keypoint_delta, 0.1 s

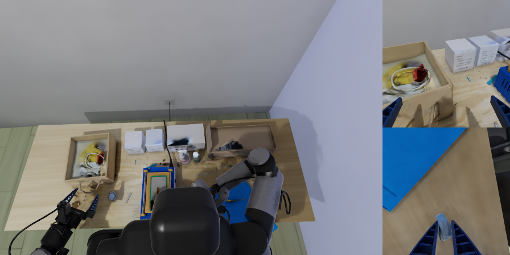R 35 1154 139, 0 100 0, -25 0 -97, 14. L -481 1009 176, 27 25 93, 96 -3 -27, 101. Camera 1205, -1 89 45, 100 1 0

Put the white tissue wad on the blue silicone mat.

R528501520502500491500500507
